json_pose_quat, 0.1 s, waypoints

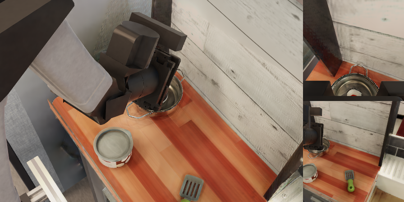R 360 126 20, 73 27 -62, 35 -94 0, 22. Camera 84 -236 674, 32 45 -83, 81 -59 0
{"arm": {"position": [0.360, 0.126, 0.020], "rotation": [0.076, -0.887, -0.159, -0.427], "gripper": 0.022}}

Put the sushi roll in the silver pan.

{"arm": {"rotation": [0.077, -0.888, -0.160, -0.424], "gripper": 0.049}}
